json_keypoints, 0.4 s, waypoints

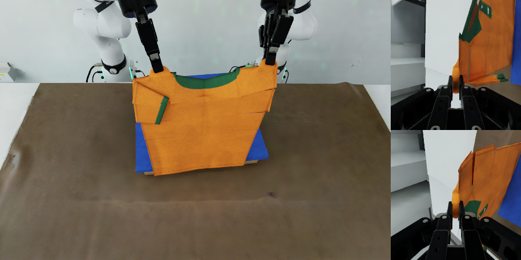R 608 -104 512, 65 27 -71, -71 -9 -69, 11. L 574 149 503, 70 -10 -71, -71 -8 -70, 12. Camera 1036 -40 884, -57 3 -82, 2 100 2
{"right": {"points": [529.9, -137.2, 597.1, 619.5, -103.1, 523.3, 597.0, -105.8, 501.4]}, "left": {"points": [489.8, 161.5, 588.0, 562.4, 148.1, 492.1, 585.0, 150.5, 514.1]}}

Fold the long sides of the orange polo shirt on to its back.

{"right": {"points": [456.0, -160.5, 572.4, 544.1, -131.4, 495.8, 530.0, -132.9, 481.6]}, "left": {"points": [424.0, 148.4, 562.7, 501.4, 137.3, 471.1, 515.6, 138.9, 485.1]}}
